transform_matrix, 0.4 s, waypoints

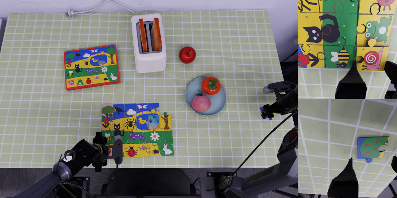R 283 -537 30, -20 -4 -98, 18 -98 0, 74. L 143 183 19, 0 0 -100, -100 -3 0, 55. Camera 149 -3 848, 25 -1 -97, -2 -100 0
right matrix: 0.963 0.179 -0.201 0.283 0.175 -0.984 -0.036 -0.537 -0.204 -0.001 -0.979 0.030; gripper: 0.074
left matrix: 0.026 -1.000 -0.002 0.143 -1.000 -0.026 -0.004 0.183 0.004 0.002 -1.000 0.019; gripper: 0.055

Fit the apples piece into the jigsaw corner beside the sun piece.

right matrix: 0.959 0.195 -0.208 0.279 0.191 -0.981 -0.042 -0.537 -0.212 0.000 -0.977 0.013; gripper: 0.075
left matrix: 0.028 -1.000 -0.001 0.144 -1.000 -0.028 -0.005 0.185 0.005 0.001 -1.000 0.016; gripper: 0.049
